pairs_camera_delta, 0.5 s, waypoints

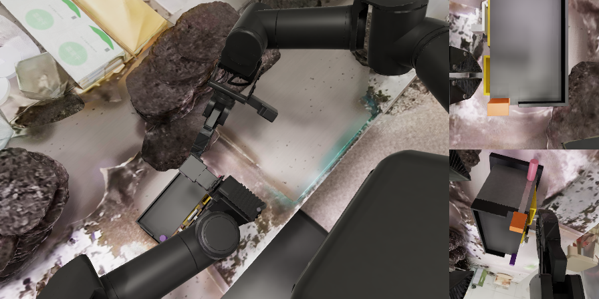R -72 20 811, -44 84 33, -12 30 -95, 108. L -18 137 861, -17 17 97, 63 -74 24, 8. Camera 946, 0 -31 -95

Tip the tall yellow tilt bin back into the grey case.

R: position x=+0 y=+0 z=+0 grip=+1 | L: position x=-6 y=-6 z=-1 rotation rx=-0.5 ry=+0.3 rz=-0.3 grip=+14
